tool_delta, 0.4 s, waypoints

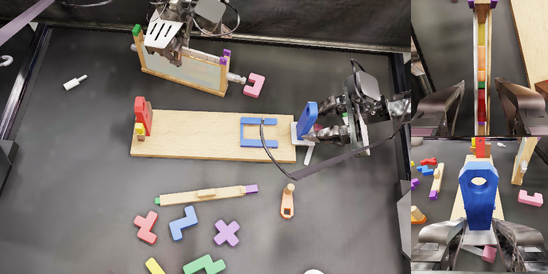R 198 647 326, -87 50 4, 4 0 100, 34. L -56 608 483, 17 98 -5, -35 1 -94, 41. Camera 699, -1 90 43, 100 1 0

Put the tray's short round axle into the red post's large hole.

R500500500500500500466 L500502503499499500501
